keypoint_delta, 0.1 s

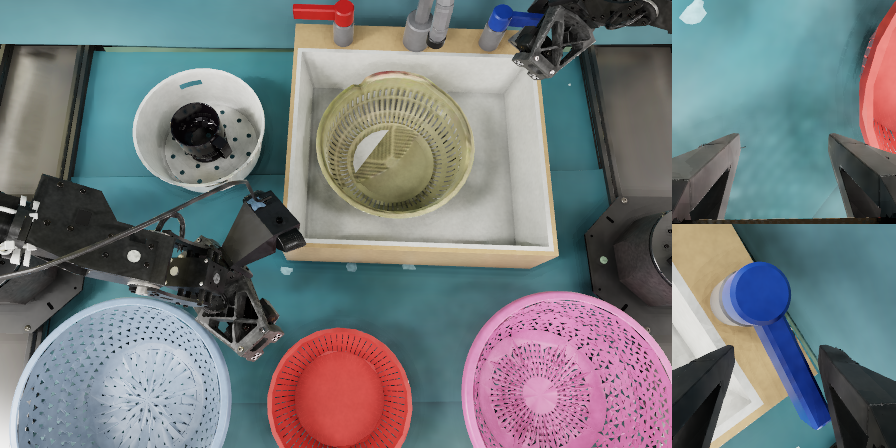R 269 536 444, -25 82 52, 53 -33 78, 44. L -99 591 55, 31 95 -11, 60 -28 -75, 47. Camera 677, 0 96 28, 100 0 0

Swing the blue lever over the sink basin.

R495500482488499493506508494 L527500485497489475499499459
